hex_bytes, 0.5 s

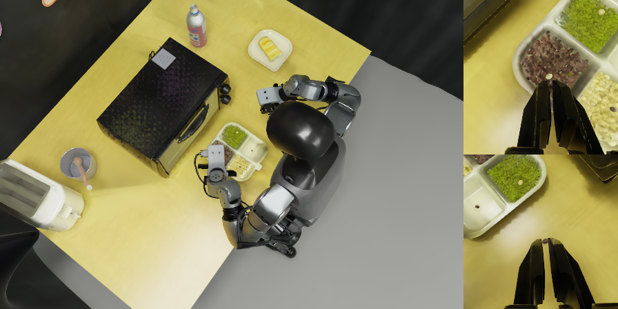R 106 1154 503, -55 82 -13, -23 0 97, 5. L -44 1189 341, 0 75 66, 100 -2 3, 4. Camera 1232, 0 96 29, 100 0 0

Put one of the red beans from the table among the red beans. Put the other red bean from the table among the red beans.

89A7BB8308327E27ABFFF85B87990E7E181681FFFF
